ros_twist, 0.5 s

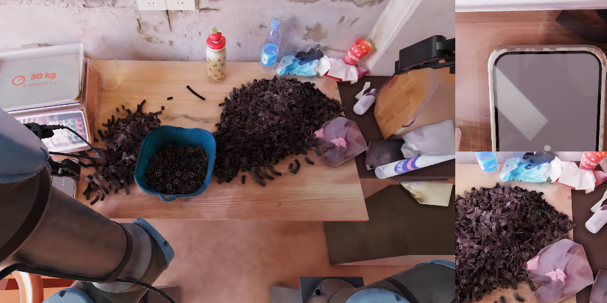R 384 -321 433, 48 2 -88, 3 -100 0, 87. L 334 482 19, -1 0 -100, 18 -98 0, 88. Camera 75 1 750, 44 -1 -90, 0 -100 1

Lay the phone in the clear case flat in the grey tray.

right_twist: {linear: {x: 0.000, y: 0.000, z: 0.000}, angular: {x: 0.00, y: 0.00, z: 0.00}}
right_gripper: {position: 0.088}
left_twist: {linear: {x: 0.001, y: 0.002, z: -0.011}, angular: {x: 0.00, y: 0.00, z: 0.00}}
left_gripper: {position: 0.088}
